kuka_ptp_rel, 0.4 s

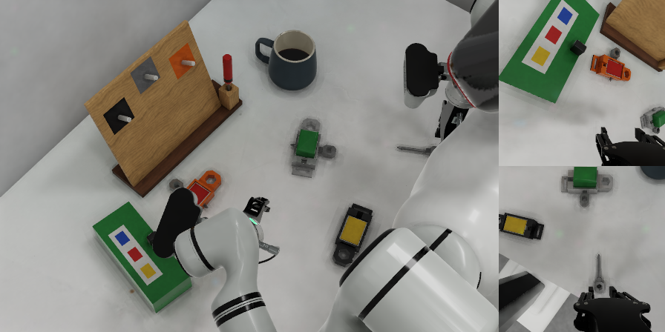R joints 36 72 10 119 39 -59 -123, 142 -238 45, 0 0 -100, 54 -84 -1, 32. L joints -8 -111 -74 -102 -46 78 140, 272 106 62, 12 -46 -88, 26 -84 48, 56. Camera -31 463 1079, 33 -37 -87, -75 -66 0

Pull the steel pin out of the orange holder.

R: GRIP(33.5)
L: PTP_REL {A1 -8.06, A2 -0.41, A3 -3.52, A4 5.80, A5 1.03, A6 3.40, A7 -17.78}
L: GRIP(56.0)
